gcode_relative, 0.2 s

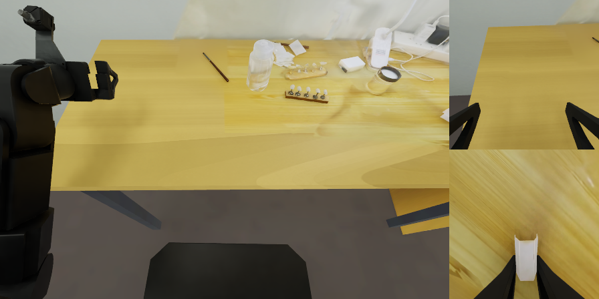R 538 -547 13, 20 20 -96, 70 -71 -1, 22. L 563 310 95, 82 0 -58, 0 -100 0, 99. Base. Camera 221 24 386, 51 0 -86, 1 -100 1

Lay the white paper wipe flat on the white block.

T1 G91 G1 X0.0 Y-0.3 Z0.0 A0.0 B-0.3 C0.0 S14.0
M100 (base) 0.0 0.0 -0.1
